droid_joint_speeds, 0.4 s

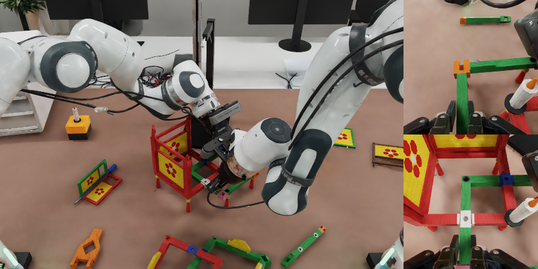R joints 106 24 -38 -151 1 197 28, 247 -48 78, 37 36 -86, 70 -71 0, 16. L joints -41 54 -11 -77 -43 124 119, 379 -119 76, -50 -50 -71, -67 74 -5, 17. Camera -502 0 817, 81 -1 -59, 0 -100 1

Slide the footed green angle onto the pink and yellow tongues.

[0.06, 0.02, -0.05, 0.00, 0.03, -0.01, -0.01, 0.66, 0.00, 0.00, 0.00, 0.00, 0.00, 0.00, 0.00, 0.79]
